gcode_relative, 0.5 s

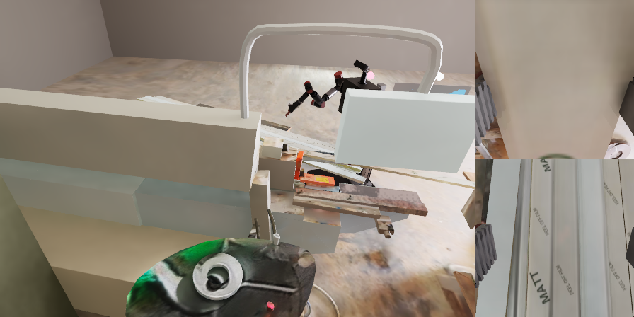R 526 -186 340, 41 -38 -83, -69 -72 -1, 70. L 258 476 241, -13 7 -99, -50 -86 1, 58. Camera 1347 2086 1412, -13 -83 -55, -99 16 0

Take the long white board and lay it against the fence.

T1 G91 G1 X0.0 Y0.0 Z0.0 A0.0 B0.0 C0.0 S70.0
T2 G91 G1 X0.1 Y0.0 Z-6.2 A0.1 B0.0 C0.3 S70.0
